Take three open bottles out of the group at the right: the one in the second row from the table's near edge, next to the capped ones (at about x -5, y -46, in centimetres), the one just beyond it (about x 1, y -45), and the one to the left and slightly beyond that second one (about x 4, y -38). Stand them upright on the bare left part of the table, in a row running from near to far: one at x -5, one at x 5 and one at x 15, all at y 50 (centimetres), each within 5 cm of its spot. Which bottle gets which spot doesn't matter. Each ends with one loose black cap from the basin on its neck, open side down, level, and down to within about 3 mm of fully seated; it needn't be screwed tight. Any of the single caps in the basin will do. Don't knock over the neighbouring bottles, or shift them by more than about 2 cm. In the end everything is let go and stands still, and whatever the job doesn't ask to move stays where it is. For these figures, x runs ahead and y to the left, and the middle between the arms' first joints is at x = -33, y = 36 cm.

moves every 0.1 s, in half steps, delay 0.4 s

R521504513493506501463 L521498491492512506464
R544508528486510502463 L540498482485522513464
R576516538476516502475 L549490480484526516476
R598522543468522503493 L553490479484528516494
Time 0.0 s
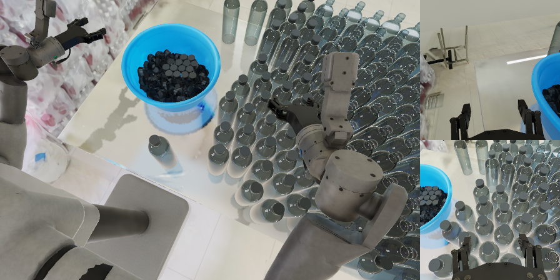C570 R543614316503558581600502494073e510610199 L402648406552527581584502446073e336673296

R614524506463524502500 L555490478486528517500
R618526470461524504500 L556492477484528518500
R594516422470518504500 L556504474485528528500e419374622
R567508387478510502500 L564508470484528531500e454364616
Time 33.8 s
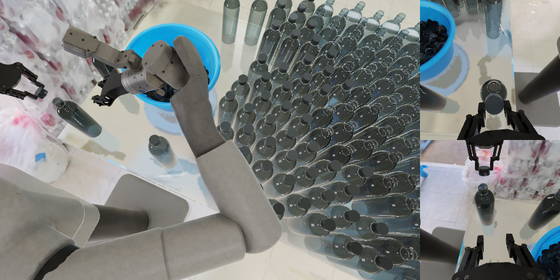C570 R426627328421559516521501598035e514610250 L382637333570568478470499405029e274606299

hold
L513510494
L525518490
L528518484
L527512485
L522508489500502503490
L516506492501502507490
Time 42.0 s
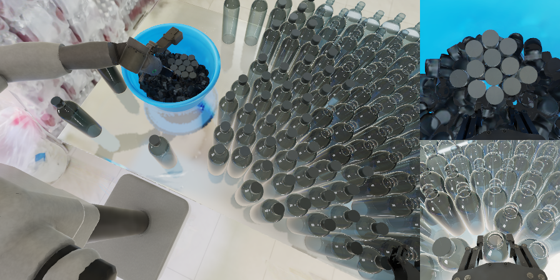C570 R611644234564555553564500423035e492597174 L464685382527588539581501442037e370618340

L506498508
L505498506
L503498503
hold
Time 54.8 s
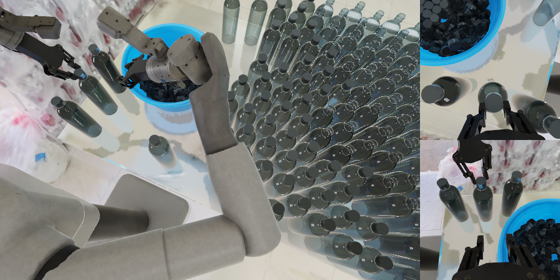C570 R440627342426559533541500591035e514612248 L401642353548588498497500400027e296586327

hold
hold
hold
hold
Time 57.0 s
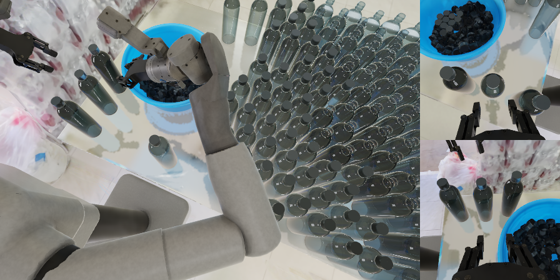C570 R440627342426559533541500591035e514612248 L390630354565576501502500400044e282595313

hold
hold
hold
hold
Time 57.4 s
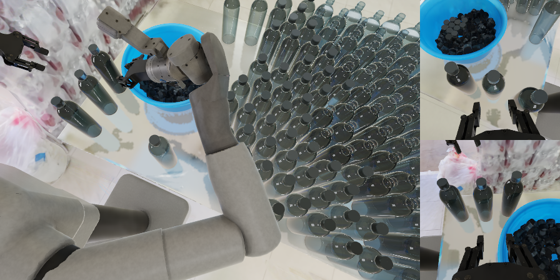C570 R440627342426559533541500591035e514612248 L386629354570572503504500400044e278601308

hold
hold
hold
hold
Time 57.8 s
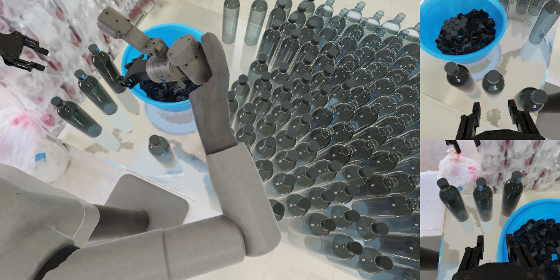C570 R440627342426559533541500591035e514612248 L386629354570572503504500400044e278601308

hold
hold
hold
hold
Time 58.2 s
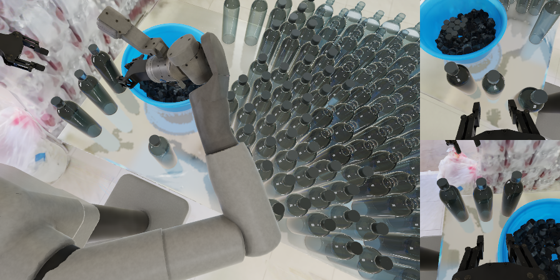C570 R440627342426559533541500591035e514612248 L386629354570572503504500400044e278601308

done
